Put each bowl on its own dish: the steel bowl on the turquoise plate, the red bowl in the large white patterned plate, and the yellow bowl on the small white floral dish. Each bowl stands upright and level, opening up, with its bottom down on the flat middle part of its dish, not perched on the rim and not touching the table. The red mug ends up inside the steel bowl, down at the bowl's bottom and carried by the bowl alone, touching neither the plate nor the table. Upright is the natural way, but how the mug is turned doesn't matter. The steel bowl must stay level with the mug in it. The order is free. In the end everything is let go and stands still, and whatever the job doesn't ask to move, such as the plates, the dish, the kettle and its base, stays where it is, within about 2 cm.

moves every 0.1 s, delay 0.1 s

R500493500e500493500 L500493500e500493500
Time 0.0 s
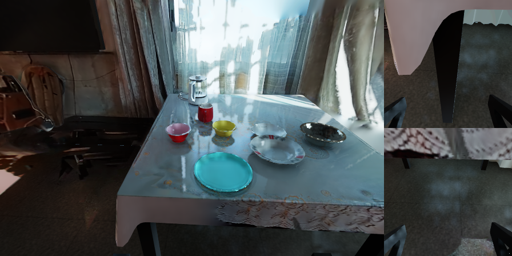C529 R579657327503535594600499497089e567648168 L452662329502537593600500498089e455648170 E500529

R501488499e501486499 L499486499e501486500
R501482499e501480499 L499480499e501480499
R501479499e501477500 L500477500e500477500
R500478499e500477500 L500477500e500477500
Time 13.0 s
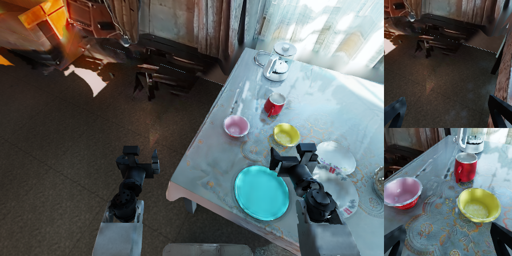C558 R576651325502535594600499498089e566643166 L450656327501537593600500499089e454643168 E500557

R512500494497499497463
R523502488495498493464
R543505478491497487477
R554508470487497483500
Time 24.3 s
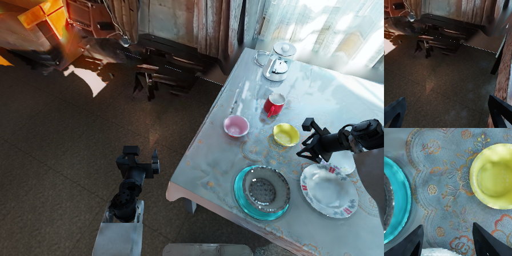C558 R596662331460589524565509575052e621637212 L450656327501537593600500499089e454643168 E500557

R537499562485511513500e512479573
R538500562485512513500e511475574
R536504561485512514500e508473573
R535507560485512514500e505471574
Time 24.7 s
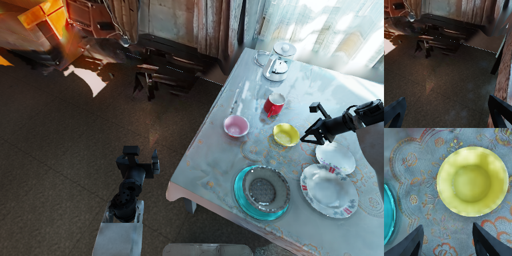C558 R605664345451586516570528566052e624633230 L450656327501537593600500499089e454643168 E500557

R529514557486511513500e498472571
R523520554487510512500e492474569
R511522542490508509500e489481553
R500522530494505506500e488488538
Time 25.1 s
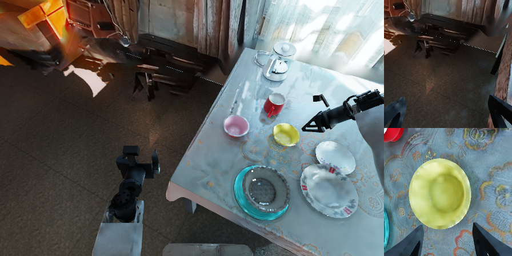C558 R612670358443581509571544554052e625627246 L450656327501537593600500499089e454643168 E500557

R494513518498502503500e490494521
R492502507
R496499501
hold
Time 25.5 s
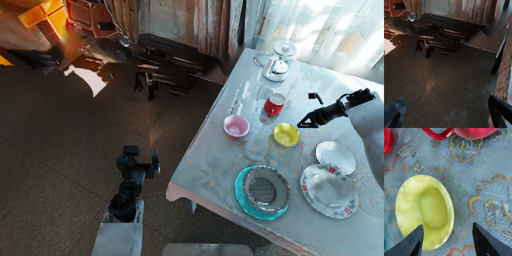C558 R611675365440579508571549550052e622625255 L450656327501537593600500499089e454643168 E500557

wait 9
R493509501
R485521503500501500500
R481523503
R480519501
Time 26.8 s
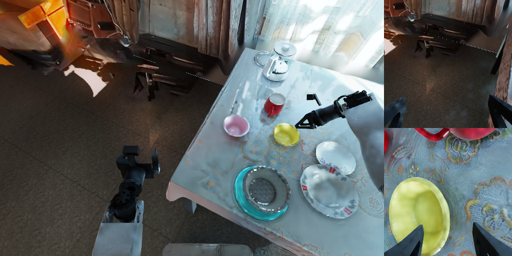C558 R610679366440579509572548550052e620626255 L450656327501537593600500499089e454643168 E500557

R488511500499500500485
R495506500499501500485
R500502500500501499460e504496499
R501500501500500499465e505496499
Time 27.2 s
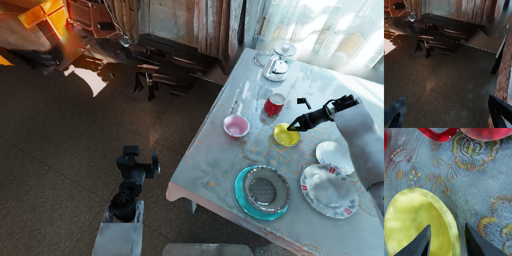C558 R604683366439579509571549550029e616628256 L450656327501537593600500499089e454643168 E500557

R503499499500500499478
R503498501500500499493
R502499500500500499493
R502499501500500499493
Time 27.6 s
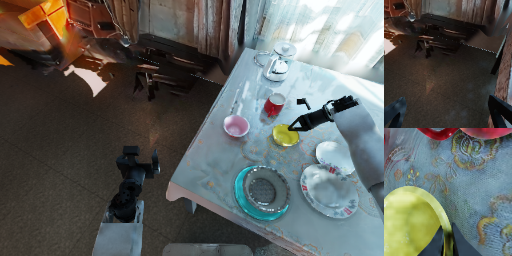C558 R604684366439579508571549550008e617627255 L450656327501537593600500499089e454643168 E500557

R502482501
R501466500
R501457501
R504460501
R503477500
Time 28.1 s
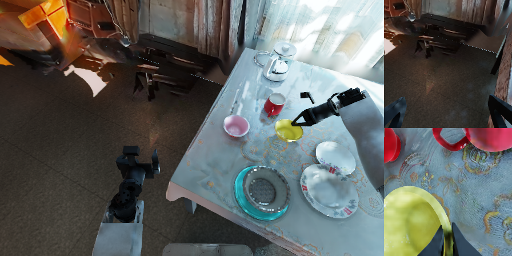C558 R604673366440579508571549550008e621626254 L450656327501537593600500499089e454643168 E500557

R502491500e509493498
R499498500e505495499
hold
hold
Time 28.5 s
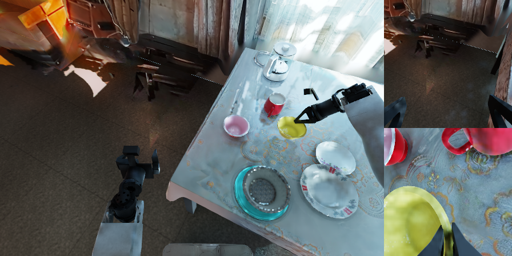C558 R604669365440579508571549551008e624624253 L450656327501537593600500499089e454643168 E500557

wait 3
R510499494501502500493
R521499488501504500493
R537500476501506500493
R548505468501507499493
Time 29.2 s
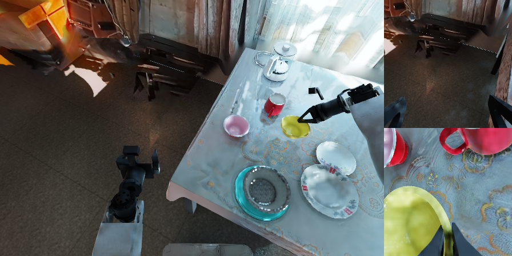C558 R609667364440579512573548549008e626624250 L450656327501537593600500499089e454643168 E500557

R554507463501508499493
R554507462501508498493e526493457
R551506463501507499493e525491459
R553504463501507499493
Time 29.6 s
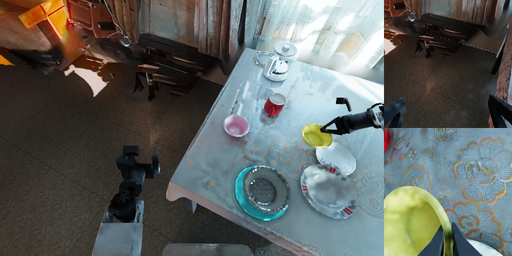C558 R629668352442579522579546541008e633624235 L450656327501537593600500499089e454643168 E500557

R553506465501508498493
R548511465501507499493
R529525475500504500493
R513536485
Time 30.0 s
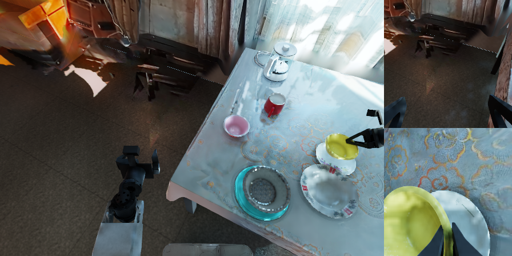C558 R650670340447579530583543534008e638622224 L450656327501537593600500499089e454643168 E500557

R501533494
R496523499
R498508503501500500517
R500500503501501499517
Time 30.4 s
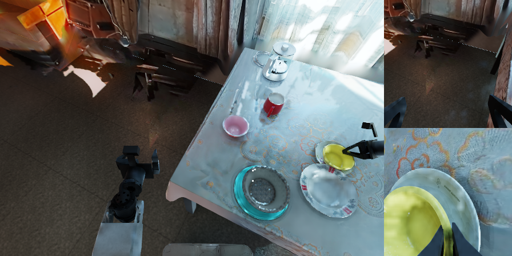C558 R651682336446579529583545533009e636625223 L450656327501537593600500499089e454643168 E500557

R500499500500500499515
hold
hold
hold
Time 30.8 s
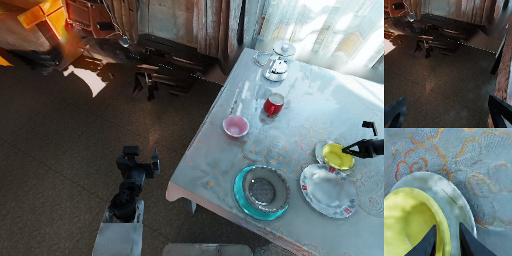C558 R652682337447579530584544533024e636625223 L450656327501537593600500499089e454643168 E500557

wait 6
R507488496500500500527
R515477493500500500527
R512465502502498498516
R507456514504496495500
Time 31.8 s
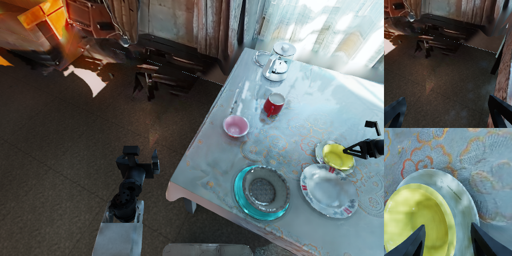C558 R653678336446579529583544534048e638623223 L450656327501537593600500499089e454643168 E500557

R481464535506492492500
R462475552508489491500
R450482561509488491500
R447483562509488492500
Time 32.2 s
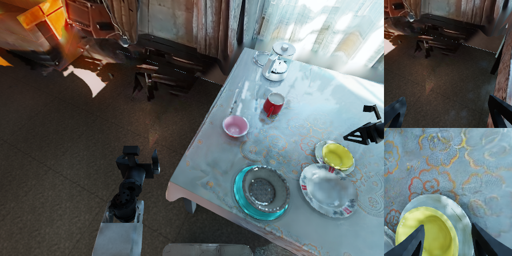C558 R647668348452583528583532545049e640620229 L450656327501537593600500499089e454643168 E500557

R449480564510488491500
R449477567511488490500
R447477570511488489500e475493556
R444477571511487490500e471491559
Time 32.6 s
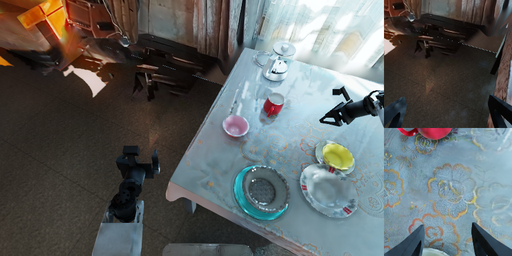C558 R629664368458586530578517560049e633620245 L450656327501537593600500499089e454643168 E500557

R442477572511487490500e466489561
R441476575511487489500e462485564
R444484569510488490500e459486560
R448493563508490492500e457486555
